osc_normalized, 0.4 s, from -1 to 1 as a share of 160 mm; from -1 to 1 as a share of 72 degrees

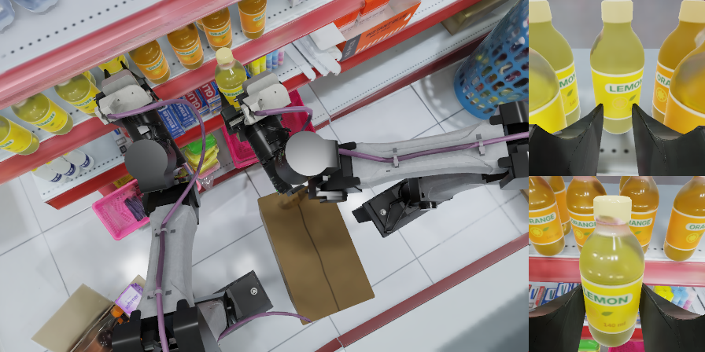R 327 24 741, 100 -1 9, -1 -100 2, 46. L 454 182 739, 96 0 29, 0 -100 0, 26. Camera 78 109 1229, 18 -11 -98, -50 -87 0

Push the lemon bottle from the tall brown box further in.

[0.000, 0.000, 0.000, 0.000, 0.000, 0.000, 1.00, -0.115, 0.003, -0.001, 0.000, 0.000, 0.000, 0.41]
